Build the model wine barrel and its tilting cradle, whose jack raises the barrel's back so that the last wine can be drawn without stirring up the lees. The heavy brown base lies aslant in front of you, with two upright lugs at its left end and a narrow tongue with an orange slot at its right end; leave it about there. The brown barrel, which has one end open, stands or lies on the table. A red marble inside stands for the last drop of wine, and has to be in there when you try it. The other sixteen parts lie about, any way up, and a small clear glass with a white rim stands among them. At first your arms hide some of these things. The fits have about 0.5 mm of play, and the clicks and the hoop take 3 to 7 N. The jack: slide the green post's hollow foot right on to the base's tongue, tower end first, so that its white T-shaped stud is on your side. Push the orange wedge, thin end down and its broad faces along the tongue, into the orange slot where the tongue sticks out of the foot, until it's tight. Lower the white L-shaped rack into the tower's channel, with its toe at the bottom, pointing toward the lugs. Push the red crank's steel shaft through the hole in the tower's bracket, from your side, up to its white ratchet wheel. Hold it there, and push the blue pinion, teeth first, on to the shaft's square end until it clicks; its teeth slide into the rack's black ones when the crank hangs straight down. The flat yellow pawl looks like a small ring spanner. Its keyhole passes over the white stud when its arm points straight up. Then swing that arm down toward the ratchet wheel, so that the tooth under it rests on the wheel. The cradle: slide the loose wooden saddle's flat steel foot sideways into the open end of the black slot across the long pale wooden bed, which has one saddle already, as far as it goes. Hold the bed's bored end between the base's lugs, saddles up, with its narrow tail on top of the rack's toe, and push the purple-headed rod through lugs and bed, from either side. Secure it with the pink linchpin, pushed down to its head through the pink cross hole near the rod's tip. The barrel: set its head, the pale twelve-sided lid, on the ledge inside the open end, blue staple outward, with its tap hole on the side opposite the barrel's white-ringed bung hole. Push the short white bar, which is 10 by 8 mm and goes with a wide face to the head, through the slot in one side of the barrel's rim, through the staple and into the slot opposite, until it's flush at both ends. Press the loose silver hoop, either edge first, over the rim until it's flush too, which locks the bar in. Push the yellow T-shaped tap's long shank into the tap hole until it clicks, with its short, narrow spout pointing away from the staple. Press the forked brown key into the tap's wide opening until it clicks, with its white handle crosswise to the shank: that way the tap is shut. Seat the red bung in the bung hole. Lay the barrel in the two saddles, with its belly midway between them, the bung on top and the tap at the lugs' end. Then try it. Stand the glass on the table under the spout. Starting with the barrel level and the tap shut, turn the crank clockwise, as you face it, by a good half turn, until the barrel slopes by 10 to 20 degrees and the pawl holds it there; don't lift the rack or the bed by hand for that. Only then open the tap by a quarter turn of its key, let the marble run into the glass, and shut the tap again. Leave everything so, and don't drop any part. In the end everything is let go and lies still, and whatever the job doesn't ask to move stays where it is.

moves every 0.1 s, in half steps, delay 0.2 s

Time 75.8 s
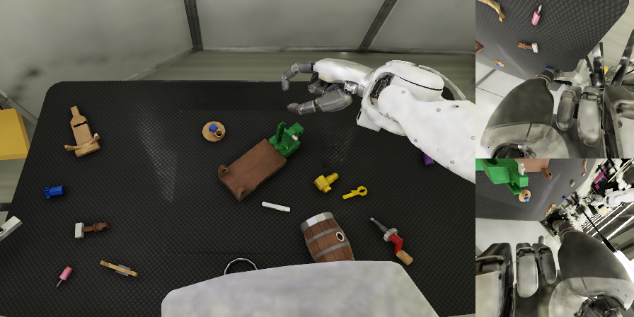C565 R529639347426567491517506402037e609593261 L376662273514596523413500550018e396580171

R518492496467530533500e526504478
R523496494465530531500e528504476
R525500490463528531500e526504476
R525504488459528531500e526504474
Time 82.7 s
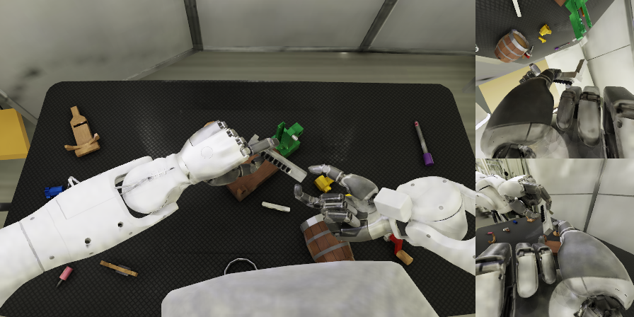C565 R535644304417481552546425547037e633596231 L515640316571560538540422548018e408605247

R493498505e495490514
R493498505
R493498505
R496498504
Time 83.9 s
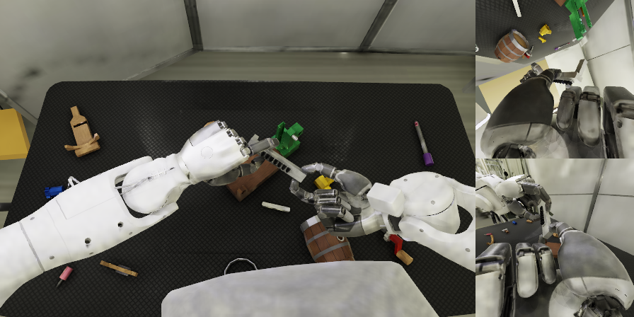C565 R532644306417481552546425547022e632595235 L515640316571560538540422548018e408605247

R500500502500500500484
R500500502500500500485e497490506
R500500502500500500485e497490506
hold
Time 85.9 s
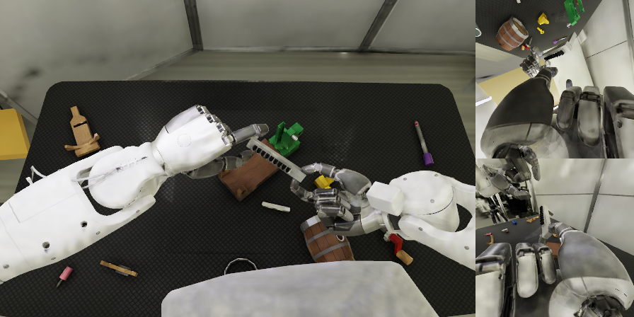C565 R532644306417481552546425547018e631594236 L508624314571559538539421548033e401598240

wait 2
L493506509496498500500e500504500
L475518534484488497500e500514496
L451534560469476491500e503528492
L427550576455468486500e503538486
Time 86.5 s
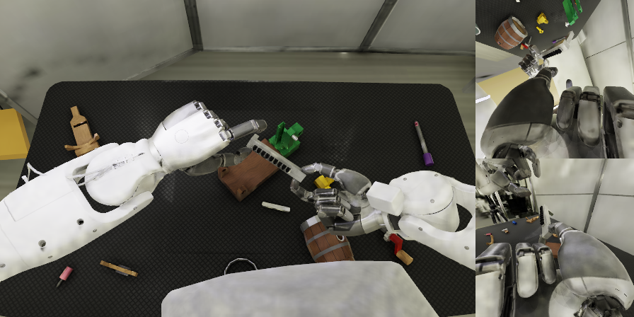C565 R532644306417481552546425547018e631594236 L507624316571560538538423551033e401598240

L405566580446464479500e504546482
L387578572440462473500e504550476
L375586557437460466500e503550470
L372586539439462463500e503548466
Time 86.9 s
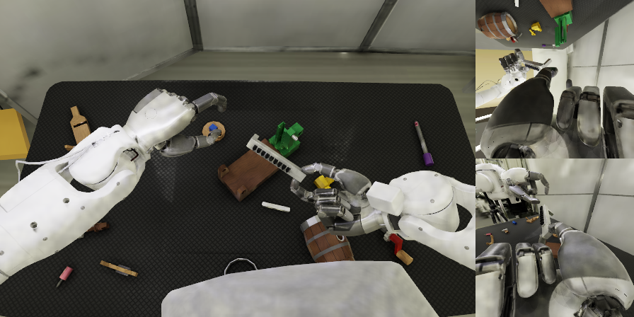C565 R532644306417481552546425547018e631594236 L492633330570563534517439577033e402605238

L376582521447466461500e503542464
L389570508457470462500e503534468
L414552500469478469500e502526474
L448530497481488482500e501516484
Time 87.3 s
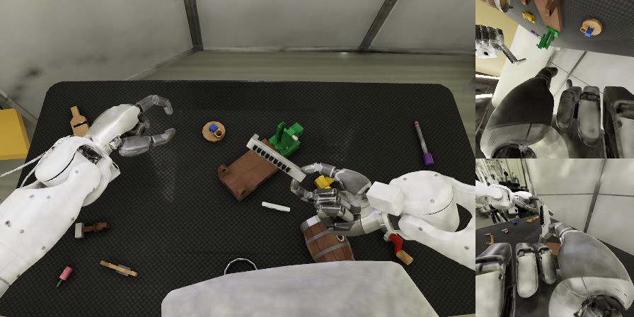C565 R532644306417481552546425547018e631594236 L462652340579555528477483596033e402615230

L482512496493496493500e501506492
L498502498
hold
hold
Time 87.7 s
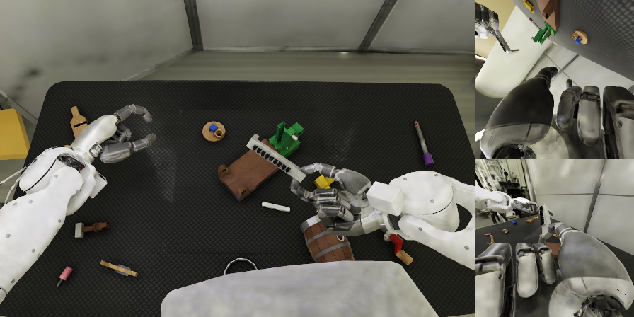C565 R532644306417481552546425547018e631594236 L453658340582549528469498595033e403618227

hold
Re500500500
R502500504504500498490e500500500
R501498508508498497490e498500502
R501498510513498493490e497500506
R499498514517498491490e497498506
R498496518521496490490e495500510
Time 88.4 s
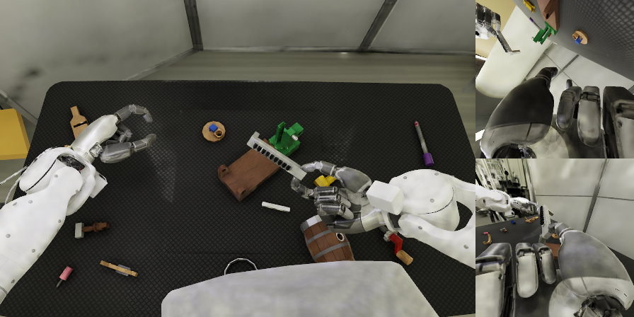C565 R532644308416481551544422544018e631594236 L453658340583549528469498595033e403618227

R500494522525494488490e495498510
R500492524529494487490e493498511
R498490526533494485490e493498511
R497488530535494485490e491498513
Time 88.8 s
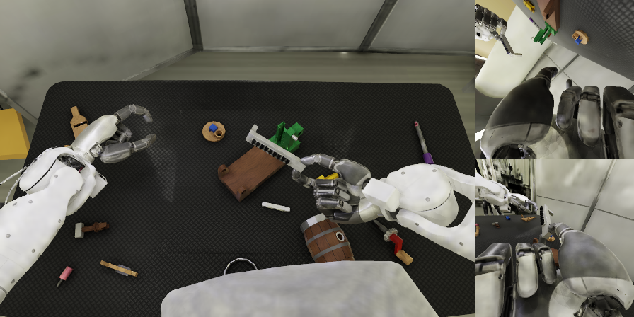C565 R532643312413480545536412531018e630594238 L453658340583549528469498595033e403618227

R495486532538492483490e491498515
R493482530540490483490e491498515
R491478529544490484490e489496515
R491476531546490482490e488496517
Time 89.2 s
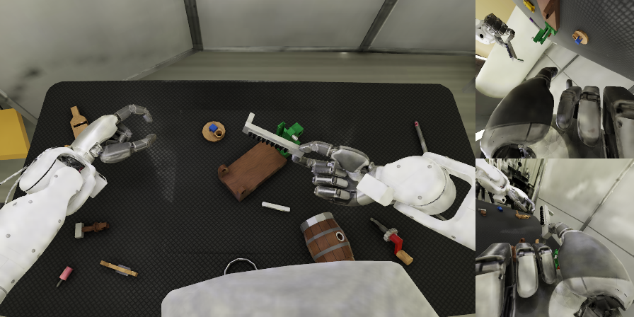C565 R532641318408480534524403507018e628593241 L453658340583549528469498595033e403618227

R489474529546488480490e488496517
R486472527548486480490e486496519
R484472525550484482490e484496521
R482470523552482482490e484496521
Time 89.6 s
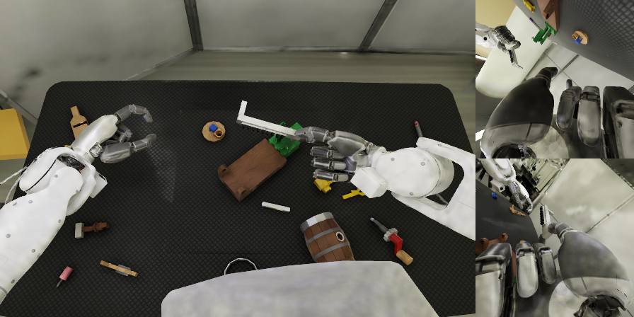C565 R530636324403484519511404475018e626592245 L453658340583549528469498595034e403618227

R478470518552480480490e484496521
R477472516550480478490e482496521
R477474512550478478490e482494521
R477476508550476478490e482494519
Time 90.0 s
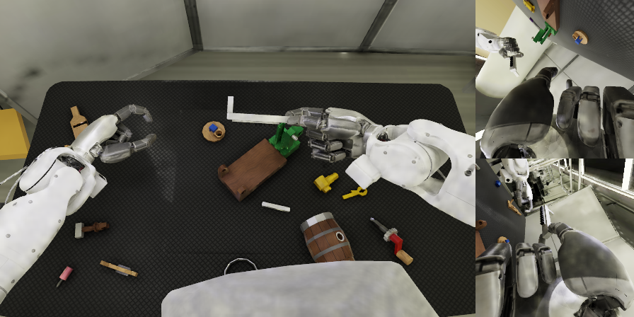C565 R526630328400493503504417445018e623592248 L453658340583549528469498595034e403618227

R475478506550476478490e482494519
R476484504548474478490e480494520
R478488500546472476490e480492518
R480492498544472476490e480492518
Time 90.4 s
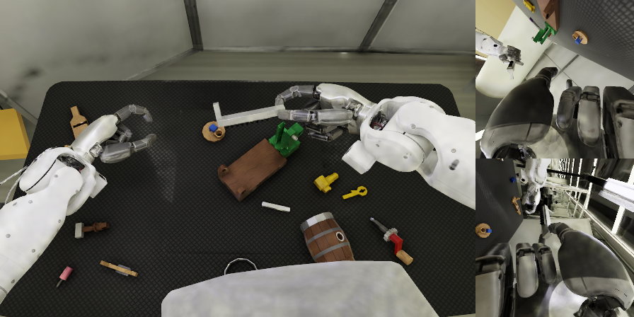C565 R521625330402512487504443418018e619590252 L453658340583549528469498595034e403618227

R482498500542474476490e480492518
R484502501540474473490e480492516
R488504501541472471490e480492516
R492508501539472471490e480492516
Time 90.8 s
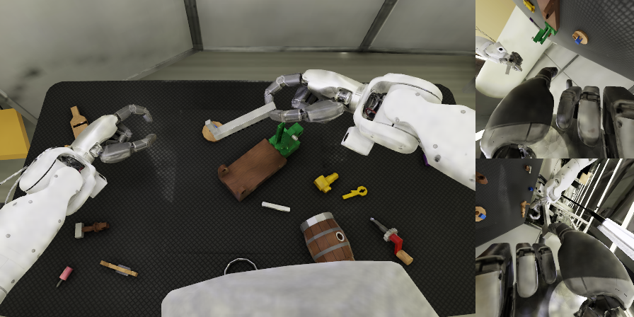C565 R517624330410537475515471405018e615589256 L453658340583549528469498595034e403618227

R496512504535474471490e481492514
R499514508531476471490e481492514
R503516510529478470490e481492514
R507516511529480470490e481492512
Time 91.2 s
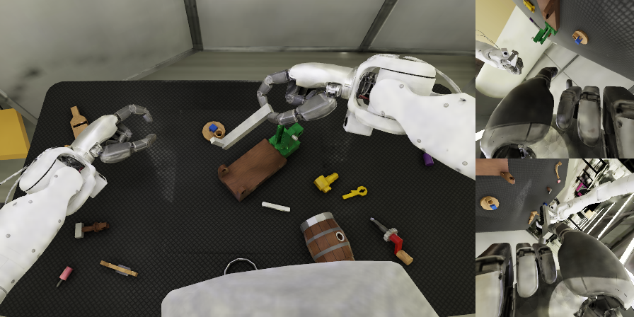C565 R516627331430566472533496406018e610587260 L453658340583549528469498595034e403618227

R511514513527480470490e483494511
R515514517523482470490e481494512
R516514520521484472490e481492510
R516510520521486472490e483492511
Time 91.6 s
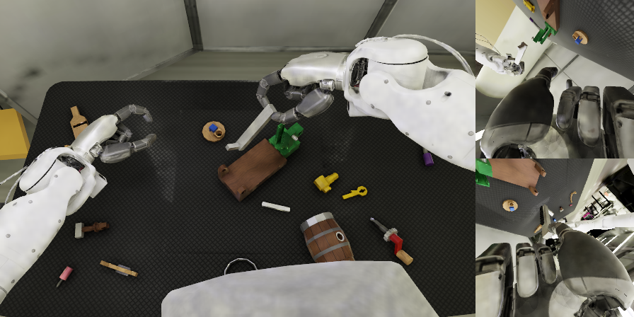C565 R518631334451585479547505412018e606585263 L453658340583549528469498595034e403618227

R518508520519486472490e483494509
R520508520516488475490e485494509
R520506520514492477490e487494507
R518504520514492477490e487494507
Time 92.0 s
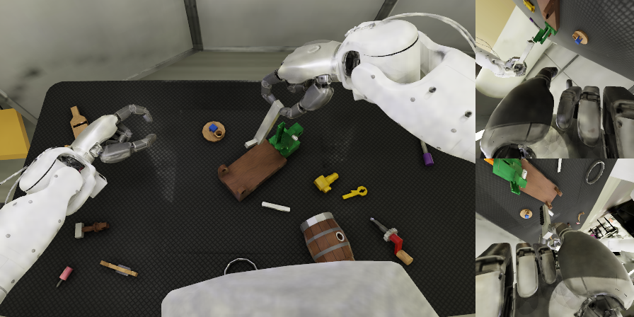C565 R522633337470595486557506418018e603584265 L453658340583549528469498595034e403618227

R516502520512492479490e487496507
R517500518510496483490e490496505
R515500515509496485490e492496503
R513500513507496487490e494496503
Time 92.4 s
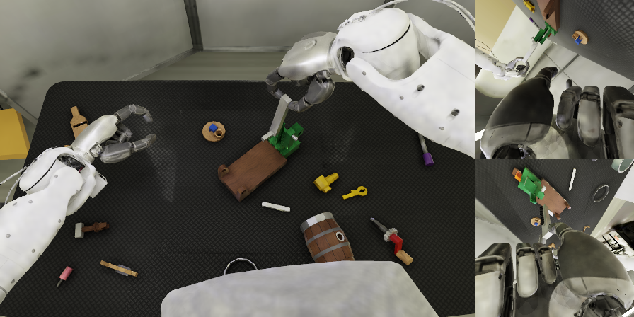C565 R527634342489599495563503422018e600583266 L453658340583549528469498595034e403618227

R511498509505498490490e494498501
R507498507505498492490e498498502
R504500504e498500502
Re498500500
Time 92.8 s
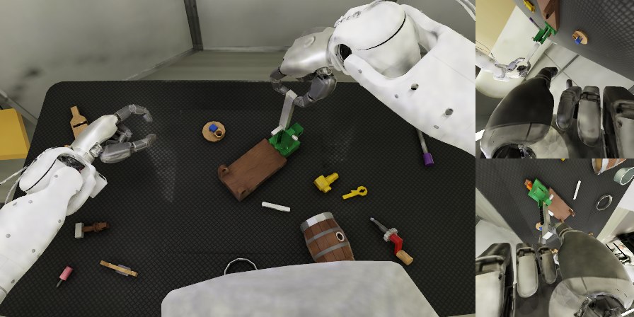C565 R529634344498600500565501424018e598582267 L453658340583549528469498595034e403618227

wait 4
R500502500
R500506500
R502508502500502502490
R502506502
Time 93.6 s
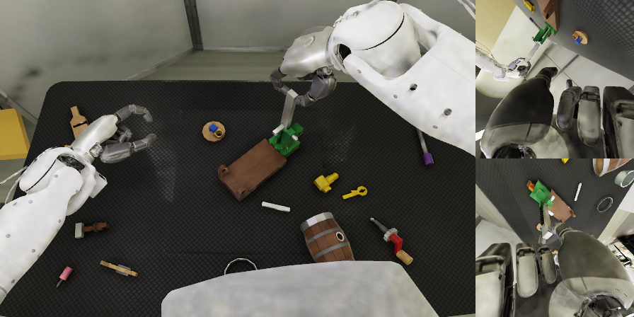C565 R529634345499600501565501424018e598582267 L453658340583549528469498595034e403618227

R502504500
R500506500
R500508500
R500506500
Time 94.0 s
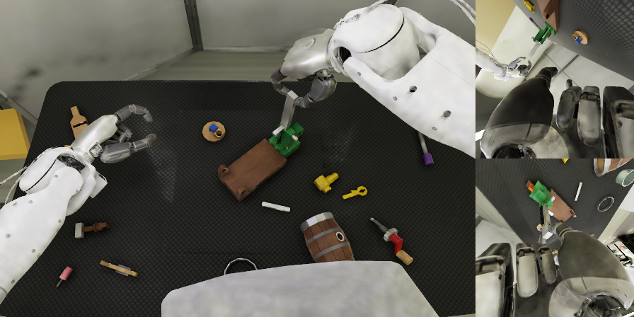C565 R530635345498600501565502424018e599583267 L453658340583549528469498595034e403618227

R500506500
R502508502
R502508502e498492500
R500506500e498490500
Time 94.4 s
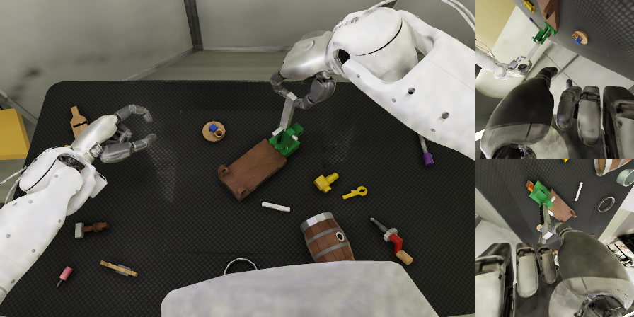C565 R530637345498600501564502424018e599583267 L453658340583549528469498595034e403618227

R500504500
R500506500
R500508500
R500508500
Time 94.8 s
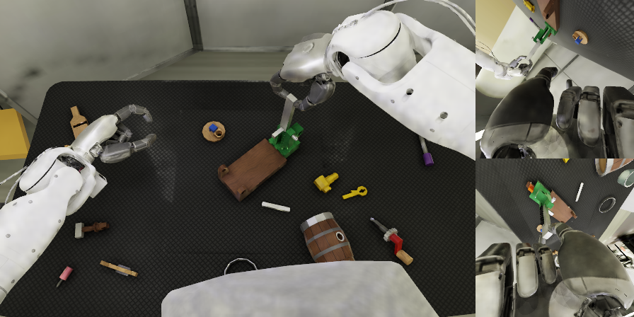C565 R530638345498600501564502424018e598583267 L453658340583549528469498595034e403618227

R500508500
R500508500
R500510500
R500510500
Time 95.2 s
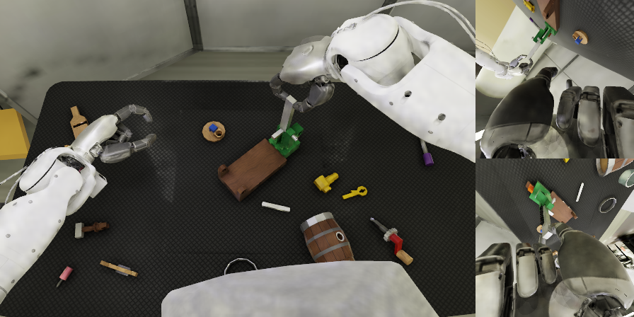C565 R530639345498600501564502424018e598583267 L453658340583549528469498595034e403618227

R500508500
R500508502
R500508502
R500508500
